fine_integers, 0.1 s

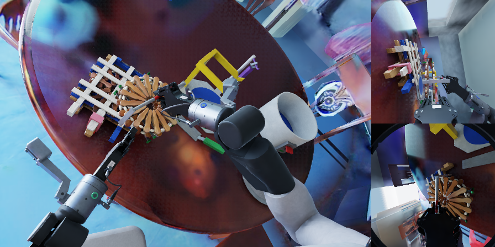R 467 -86 181, 67 27 -70, -61 -35 -71, 8. L 384 -18 128, 76 -65 5, -11 -4 99, 18. Camera 136 197 697, 38 -51 -77, -22 -86 46
46678,-8612,18069,-20760,12630,-6148,802,38448,-1822,12762,14547,5804,7625,1810

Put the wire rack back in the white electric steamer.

46681,-8602,18087,-20751,12615,-6157,0,36142,808,12578,14542,6032,7264,1868
